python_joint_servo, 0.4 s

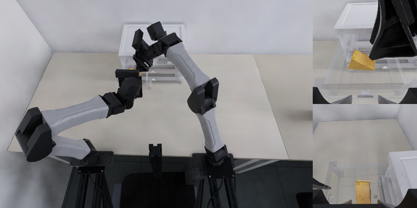R joints 32 130 139 -60 -41 -37, 403 70 225, 6 82 -58, 100 -9 -2, 48. L joints -49 76 47 -6 -42 -24, 308 95 183, 90 -1 -43, -2 -100 -2, 48. Camera -166 -37 876, 48 3 -87, 1 -100 -2
right.servo_j([0.562, 2.262, 2.431, -1.043, -0.719, -0.643])
right.gripper.move(0.048)
left.servo_j([-0.852, 1.331, 0.826, -0.106, -0.738, -0.418])
left.gripper.move(0.048)

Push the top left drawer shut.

right.servo_j([0.455, 1.963, 2.027, -0.946, -0.749, -0.654])
left.servo_j([-0.820, 1.362, 0.850, -0.073, -0.708, -0.384])
